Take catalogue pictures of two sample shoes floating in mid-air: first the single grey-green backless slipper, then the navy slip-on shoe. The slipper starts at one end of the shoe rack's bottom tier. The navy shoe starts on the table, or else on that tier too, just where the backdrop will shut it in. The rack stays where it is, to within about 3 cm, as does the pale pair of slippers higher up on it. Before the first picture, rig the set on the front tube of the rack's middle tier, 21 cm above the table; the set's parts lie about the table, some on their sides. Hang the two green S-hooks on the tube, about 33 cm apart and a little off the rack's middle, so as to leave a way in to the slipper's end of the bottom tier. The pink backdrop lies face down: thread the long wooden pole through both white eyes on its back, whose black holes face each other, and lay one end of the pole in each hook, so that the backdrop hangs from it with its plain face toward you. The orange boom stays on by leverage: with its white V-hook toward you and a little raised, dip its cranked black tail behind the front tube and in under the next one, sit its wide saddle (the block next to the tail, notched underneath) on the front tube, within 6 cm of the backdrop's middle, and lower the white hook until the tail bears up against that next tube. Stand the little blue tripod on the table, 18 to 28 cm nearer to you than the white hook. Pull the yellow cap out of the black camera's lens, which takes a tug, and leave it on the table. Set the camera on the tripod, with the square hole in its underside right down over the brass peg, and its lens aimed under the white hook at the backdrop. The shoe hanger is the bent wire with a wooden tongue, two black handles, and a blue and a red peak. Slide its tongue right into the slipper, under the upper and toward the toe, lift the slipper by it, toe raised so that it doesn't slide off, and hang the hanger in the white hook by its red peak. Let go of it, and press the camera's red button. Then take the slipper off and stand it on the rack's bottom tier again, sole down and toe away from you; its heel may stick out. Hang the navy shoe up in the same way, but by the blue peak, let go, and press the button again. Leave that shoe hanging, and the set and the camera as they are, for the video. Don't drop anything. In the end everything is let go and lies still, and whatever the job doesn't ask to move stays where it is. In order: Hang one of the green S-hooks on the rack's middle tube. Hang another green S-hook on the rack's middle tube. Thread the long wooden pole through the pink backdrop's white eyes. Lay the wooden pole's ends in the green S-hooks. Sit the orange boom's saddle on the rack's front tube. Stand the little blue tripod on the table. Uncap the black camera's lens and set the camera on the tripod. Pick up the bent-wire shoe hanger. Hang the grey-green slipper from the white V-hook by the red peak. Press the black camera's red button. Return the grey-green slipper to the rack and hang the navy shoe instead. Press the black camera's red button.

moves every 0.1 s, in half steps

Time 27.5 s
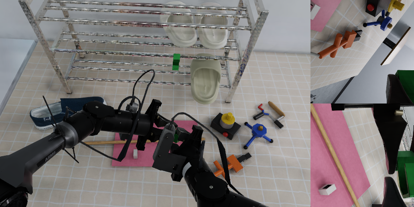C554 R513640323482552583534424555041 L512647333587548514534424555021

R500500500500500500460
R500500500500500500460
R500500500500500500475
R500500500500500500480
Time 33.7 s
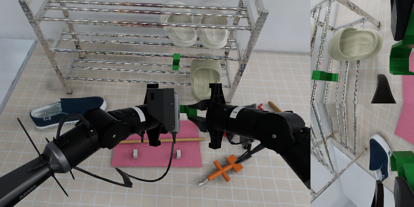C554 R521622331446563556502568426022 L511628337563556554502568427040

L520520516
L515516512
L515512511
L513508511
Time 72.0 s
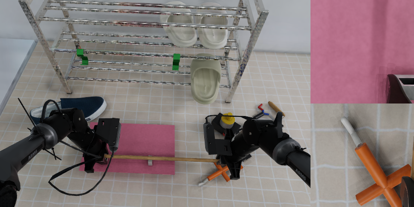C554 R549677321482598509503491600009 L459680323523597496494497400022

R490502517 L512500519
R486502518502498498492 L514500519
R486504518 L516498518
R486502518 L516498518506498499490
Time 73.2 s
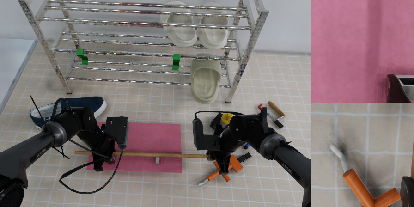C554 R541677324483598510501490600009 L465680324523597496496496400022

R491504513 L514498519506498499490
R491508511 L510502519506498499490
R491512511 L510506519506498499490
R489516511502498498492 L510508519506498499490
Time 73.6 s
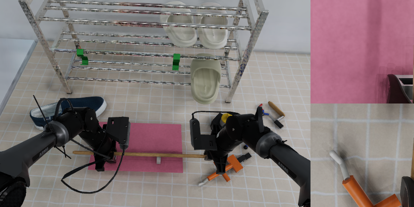C554 R540678324483598509501491600009 L465681325523597495496496400022

R489516511 L512510519508498499490
R489518513 L512510519508498499490
R488518515 L510510517506498499490
R487520513 L507514513
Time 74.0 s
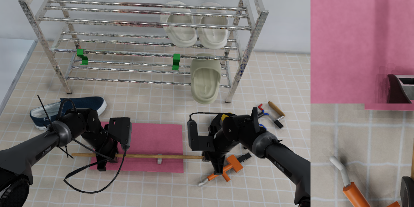C554 R539679324483598508501492600009 L466682326522597496496497400022

R487520513 L507514513
R489522513 L507516513
R491522513 L507516511
R491522511 L507518509
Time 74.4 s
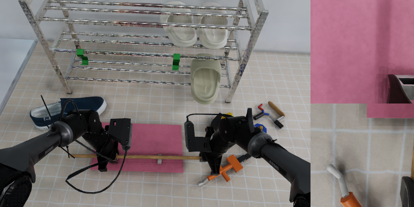C554 R537681325483598508500492600009 L466685326522597497497497400022

R493520511 L507514509
R495522509 L507516509
R499524508 L507518509
R499524508 L507516507
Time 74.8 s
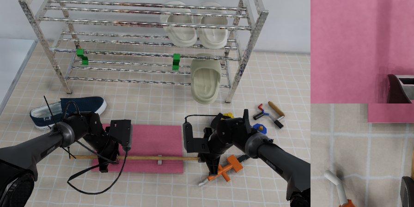C554 R536684325483598509500491600009 L466687326522597497497497400022

R499518506 L507512507
R499514506 L505506508
R499512506 L507506505
R501512506 L507506505
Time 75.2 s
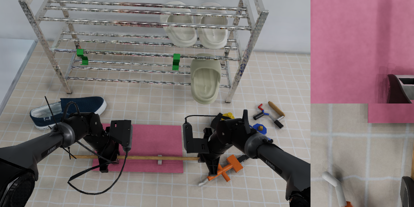C554 R536684326483598509500491600009 L467688327523597498497498400022

R501512506 L505506506
R500510504 L504504504
R500508502 L504502500
R500506500 L504500498
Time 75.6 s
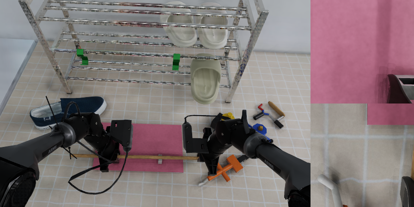C554 R536685326483598510500490600009 L467688327523597499496500400022

R500506500
hold
hold
hold
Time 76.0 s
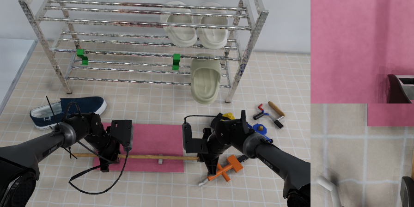C554 R536686326484598510500490600009 L467688327523597499497500400022

hold
R504490500 L500492500
R508482499 L500484500
R526472495 L502478498
R541462492 L502470496
R563456483502502496492 L503468492502504500490
R578452478503504494492 L501468494504504500490
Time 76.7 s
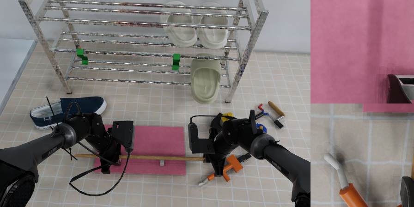C554 R540684325485598509501491600009 L468687325523597496497497400022

R561462484504504496492 L498472500506504499490
R562462482502504496492 L498474500506502499490
R568460477501504494492 L498476496506502501490
R556464482502504496492 L498480498506502501490
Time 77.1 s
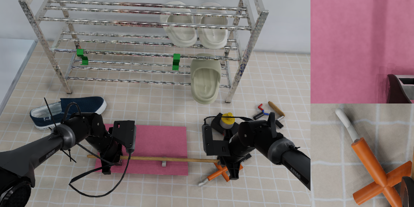C554 R552679321489599509503491600009 L470684324524597497495498400022

R562464480504504496492 L497480494
R568462475503504494492 L495480490504504502490
R556466480504504496492 L491482495
R558470478 L491484495504504502490
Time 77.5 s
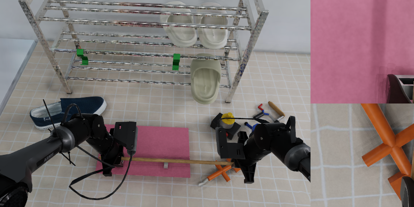C554 R561676318492599510505490599009 L471682322524597497494498400022

R566474475502504498492 L493486493504504502490
R573478470 L495486490504504502490
R567480471 L495488490504504502490
R552482479 L493490495504504502490
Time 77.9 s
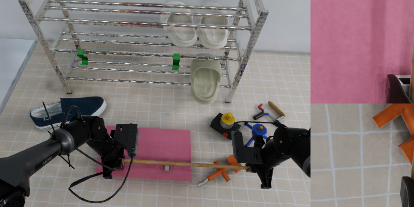C554 R570675314494599510507490599009 L472681320524597497493498400022

R542484482504502500492 L492490497
R537484484 L492490499506502501490
R533484485 L492490501506502501490
R529484489 L492490501
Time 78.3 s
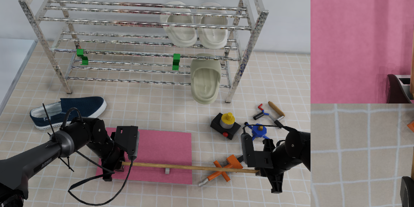C554 R576675311494599510507490599009 L472681318524597496492498400022

R523484492 L492490503
R517484494 L492490505
R516484494 L492490505
R515484492 L490490505
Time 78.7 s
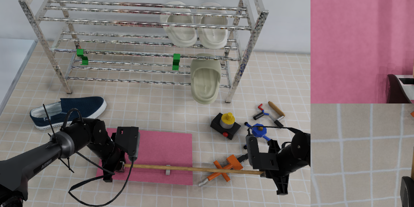C554 R580674310495599510506490599009 L473681317524597496491498400022

R517484492 L490490505
R513484493 L490490505
R508486495 L491490507506502501490
R504486496 L491490507506502501490
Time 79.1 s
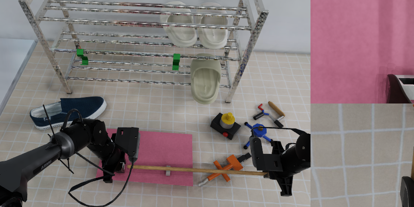C554 R582674309495599511506490599009 L473681317524597496491498400022

R502486496 L491492509506502501490
R502486498 L491492509
R502486498 L493494507
R500488498 L494498505
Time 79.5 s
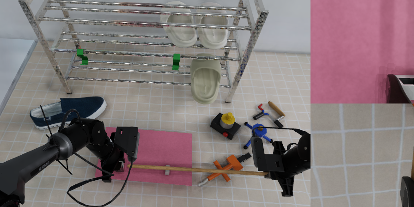C554 R582673309494599511507489599009 L472680317524597497491500400022

R498492500 L496500502
R498494500
R500496502
hold
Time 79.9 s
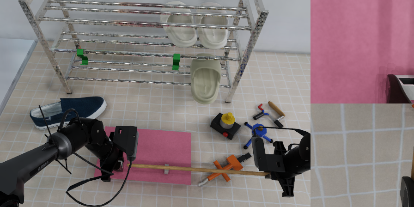C554 R582673309494599511507489599009 L471680318524597498491500400022

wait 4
L486500501
L472500503
L446500506
R500502500 L428500505
